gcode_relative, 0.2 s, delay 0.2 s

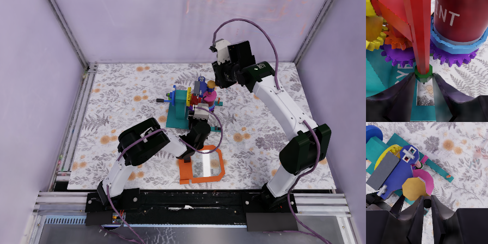R 407 -106 270, 64 39 -66, 53 -85 1, 12. L 376 -38 70, 98 -8 -16, -9 -100 -2, 22. Camera -194 15 965, 51 2 -86, 1 -100 -1

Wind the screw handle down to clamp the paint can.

T1 G91 G1 X-3.0 Y1.1 Z-1.0 A0.2 B0.0 C0.0 S6.7
T2 G91 G1 X0.0 Y0.0 Z0.0 A0.0 B0.0 C0.0 S0.0
